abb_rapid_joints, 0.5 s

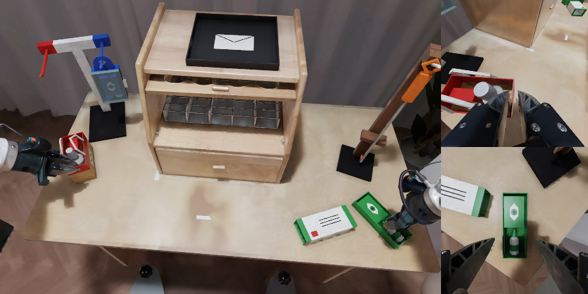R joints 17 -12 -46 -76 48 35 46, 377 -510 70, 12 9 -99, 58 -82 0, 76. L joints 12 -30 22 -42 -59 -13 -67, 479 421 97, 28 -56 -78, -89 -45 0, 16. Camera 83 -40 821, 56 3 -83, 5 -100 0
T_ROB_R: MoveAbsJ [16.6,-12.3,-46.4,-75.7,47.8,35.4,46.4], vmax, fine, tool0;
T_ROB_R: g_MoveTo 76.2;
T_ROB_L: MoveAbsJ [12.4,-29.5,22.0,-42.4,-59.0,-13.1,-66.5], vmax, fine, tool0;
T_ROB_L: g_MoveTo 15.9;

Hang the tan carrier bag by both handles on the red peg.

T_ROB_R: g_MoveTo 76.4;
T_ROB_L: MoveAbsJ [14.1,-30.6,21.9,-40.9,-59.7,-14.4,-65.7], vmax, fine, tool0;
T_ROB_L: g_MoveTo 0.0;
